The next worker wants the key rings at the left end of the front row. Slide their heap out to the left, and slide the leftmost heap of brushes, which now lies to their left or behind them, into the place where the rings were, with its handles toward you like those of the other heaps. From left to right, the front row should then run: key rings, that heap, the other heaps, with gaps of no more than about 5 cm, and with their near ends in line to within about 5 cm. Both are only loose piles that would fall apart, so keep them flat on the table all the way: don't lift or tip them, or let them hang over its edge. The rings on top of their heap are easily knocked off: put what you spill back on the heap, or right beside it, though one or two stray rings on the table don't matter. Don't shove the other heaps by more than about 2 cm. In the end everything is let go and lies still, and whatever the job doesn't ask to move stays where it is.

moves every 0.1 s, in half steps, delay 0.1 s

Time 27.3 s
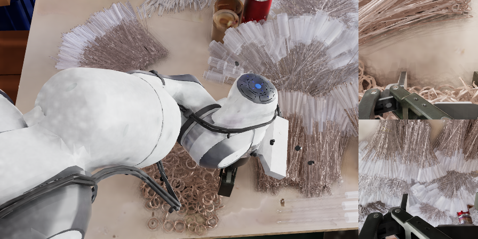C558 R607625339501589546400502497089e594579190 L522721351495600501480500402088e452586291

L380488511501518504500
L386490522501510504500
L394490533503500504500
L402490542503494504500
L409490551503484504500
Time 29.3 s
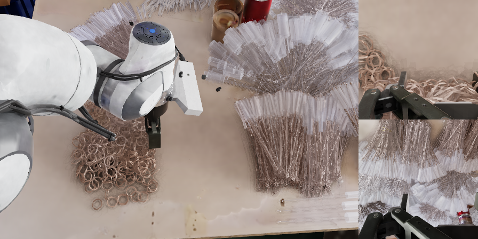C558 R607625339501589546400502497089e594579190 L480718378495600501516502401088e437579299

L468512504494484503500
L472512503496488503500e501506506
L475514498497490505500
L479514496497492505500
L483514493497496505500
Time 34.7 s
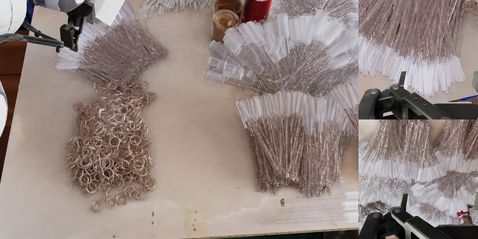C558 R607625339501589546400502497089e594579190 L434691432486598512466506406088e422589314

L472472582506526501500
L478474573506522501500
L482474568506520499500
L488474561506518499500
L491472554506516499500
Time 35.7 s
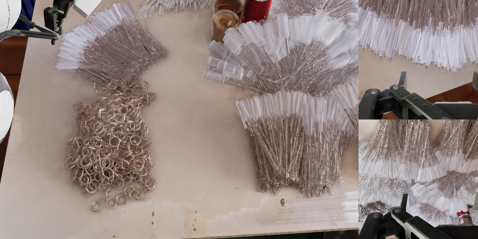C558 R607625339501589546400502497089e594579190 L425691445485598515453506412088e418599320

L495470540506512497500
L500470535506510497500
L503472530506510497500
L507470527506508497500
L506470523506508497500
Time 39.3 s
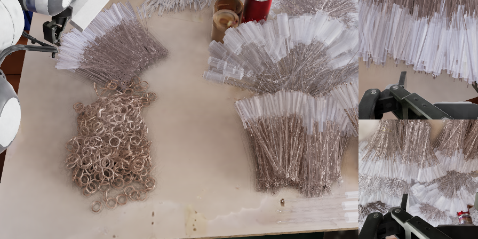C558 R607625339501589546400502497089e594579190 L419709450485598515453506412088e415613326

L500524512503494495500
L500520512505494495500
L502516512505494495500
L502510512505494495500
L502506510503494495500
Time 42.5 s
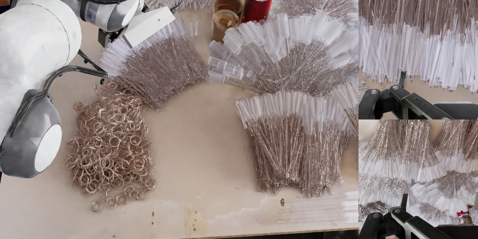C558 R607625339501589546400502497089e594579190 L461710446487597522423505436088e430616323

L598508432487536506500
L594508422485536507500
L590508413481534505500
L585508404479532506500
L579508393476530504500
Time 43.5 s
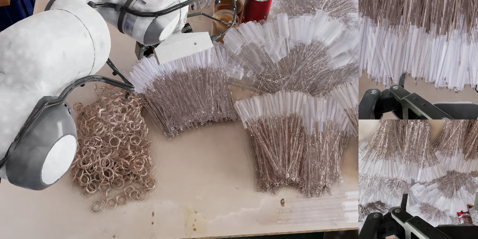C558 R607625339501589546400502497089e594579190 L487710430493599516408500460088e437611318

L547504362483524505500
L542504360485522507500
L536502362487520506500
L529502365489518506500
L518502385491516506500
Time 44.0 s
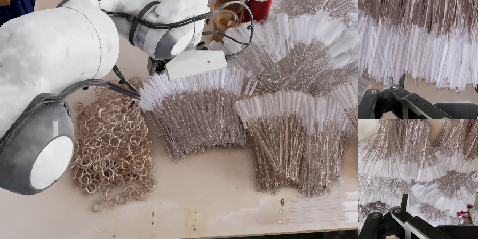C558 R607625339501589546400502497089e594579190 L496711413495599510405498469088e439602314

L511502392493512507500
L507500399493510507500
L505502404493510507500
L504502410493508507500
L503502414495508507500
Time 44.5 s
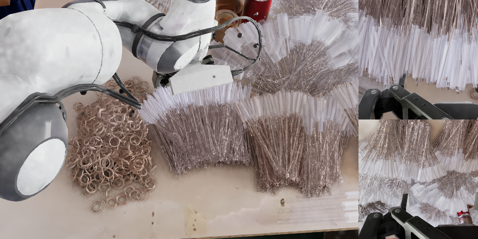C558 R607625339501589546400502497089e594579190 L499710404495599509404498472088e440596310

L502502420495506507500
L501502423495506507500
L501502423495506507500
L501502425495506507500
L501502427495506507500
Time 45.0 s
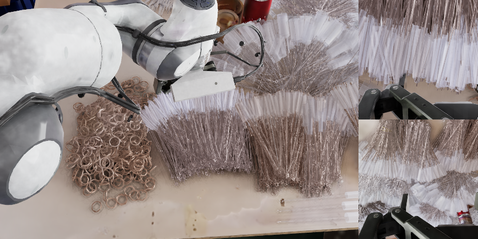C558 R607625339501589546400502497089e594579190 L499710401496599509404498472088e440593308

L500502433495508509500
L499504437495508509500
L498504441495506509500
L497502446495506507500
L497502446495506507500
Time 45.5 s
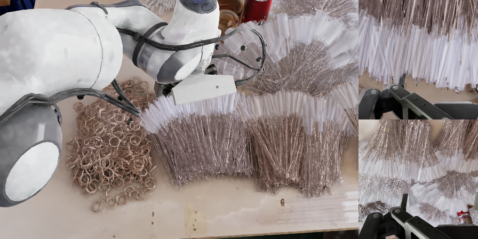C558 R607625339501589546400502497089e594579190 L500710399495600509404498472088e440592307

L497502446495506507500
L495504448495506507500
L493506459495504505500
L489506472497502505500
L487508486
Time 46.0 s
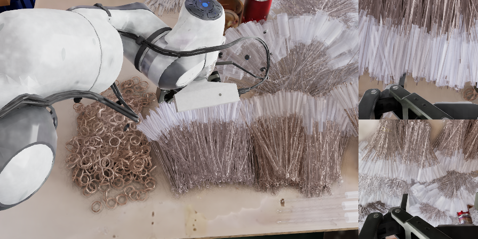C558 R607625339501589546400502497089e594579190 L501710392494599508403496475088e439589306

L489508498
L491508504
L491508506
L491508506
L493508505
L493508505
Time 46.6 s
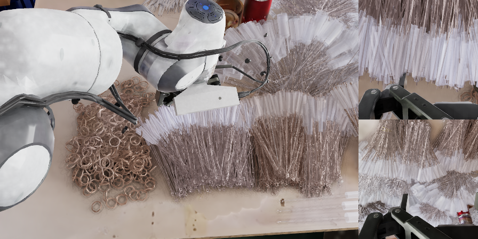C558 R607625339501589546400502497089e594579190 L500710391493599507403495475088e439588305

L495506505
L497506507
L499504506
L503502506
L505500505
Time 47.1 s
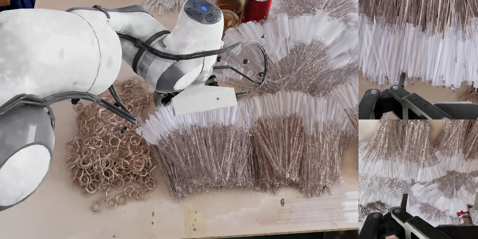C558 R607625339501589546400502497089e594579190 L499711391492599507403494475088e439588305

L505500505
L505498505
L505498505
L505498505
L505498505
L505498505
L505498505
L505498505
L505498505
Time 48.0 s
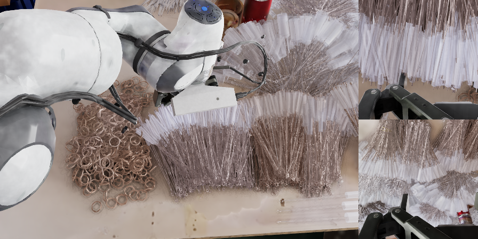C558 R607625339501589546400502497089e594579190 L499711391492599507403494475088e439589305

L505496503
L505496503
L505496503
L503490508
L502484510
L499464516
L494448521
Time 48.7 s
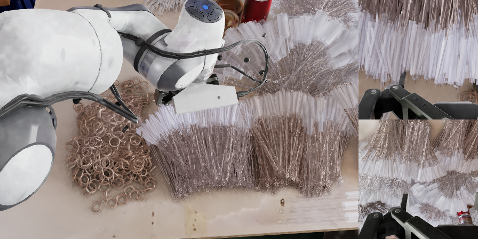C558 R607625339501589546400502497089e594579190 L500710393492599507403494475088e439589305

L491416520
L489390516
L459378499
L434376483501500496500
L411400469
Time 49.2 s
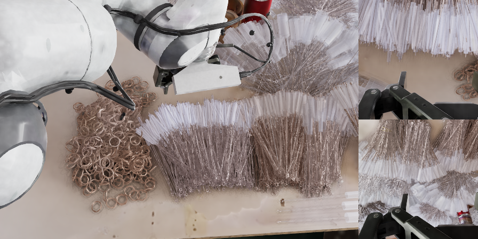C558 R607625339501589546400502497089e594579190 L498694397491599509403494476088e436584303

L397424455
L395446447499498494500
L401456444501498492500
L405458446502498489500
L409458445502498489500
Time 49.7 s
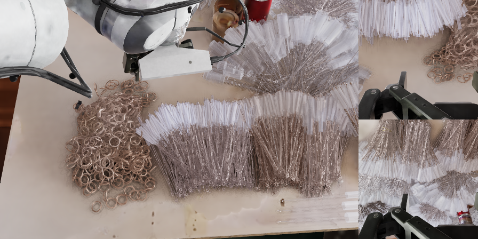C558 R607625339501589546400502497089e594579190 L482683394490599510403493476088e428573296

L407456445504498489500
L405454448504498489500
L405454448504498489500
L408456449505498491500
L414458452505498491500
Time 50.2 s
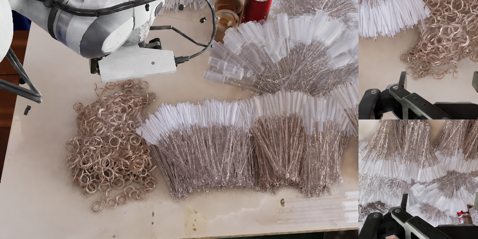C558 R607625339501589546400502497089e594579190 L466677389492599512403495476088e419563286

L425464456505498491500
L442472461504498489500
L451476466502496489500
L458480469502496489500
L463482474503496491500
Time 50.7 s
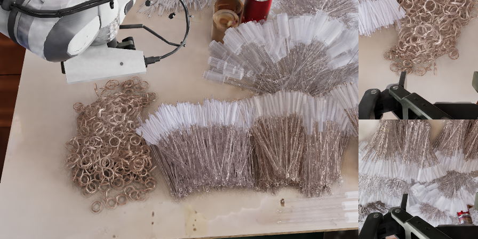C558 R607625339501589546400502497089e594579190 L455671385493599513403496477088e414558278

L468484477503498491500
L471486477503498491500
L476488478503498491500
L476488478505496491500
L476486480505496491500
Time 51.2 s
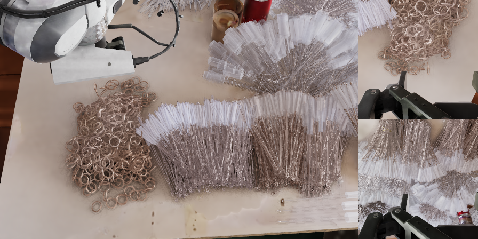C558 R607625339501589546400502497089e594579190 L451670384493599514403496477088e412557275

L476486480503496491500
L480488481503498491500
L485490482503498491500
L489492482503496491500
L491492483502496489500
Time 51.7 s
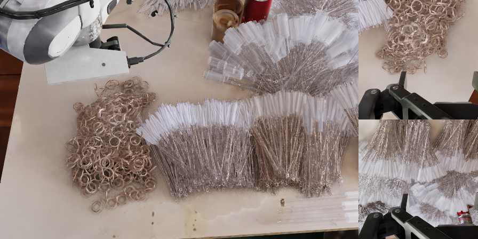C558 R607625339501589546400502497089e594579190 L449669383493599514403496477088e411556273

L491492485502496489500
L491492485503496491500
L487494486501498494500
L492494487
L497496492
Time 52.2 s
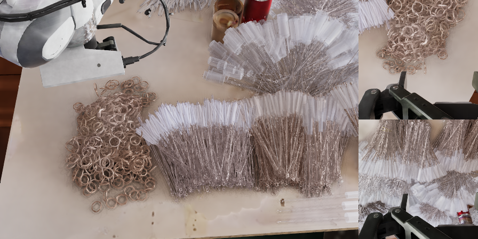C558 R607625339501589546400502497089e594579190 L448668381496599515403500475088e410556271

hold
L502502502
L503504504
L503504504
L503504506
L503504506
L503504506
L503504506
L503504506
L503504506
L503504506
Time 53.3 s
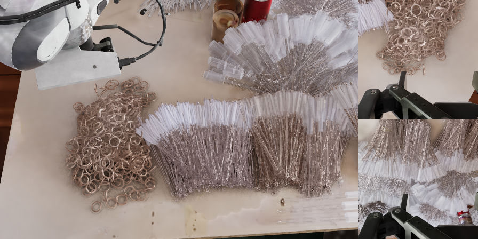C558 R607625339501589546400502497089e594579190 L447668380497599515403500476088e410555270

L503502506
L503500506
L503498504
hold
hold
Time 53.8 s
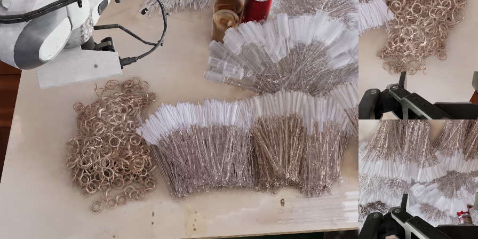C558 R607625339501589546400502497089e594579190 L448668381497599515403500476088e410555271

hold
hold
hold
hold
hold
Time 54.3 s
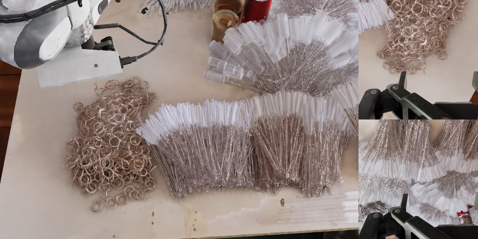C558 R607625339501589546400502497089e594579190 L448668381497599515403501476088e410555271

done
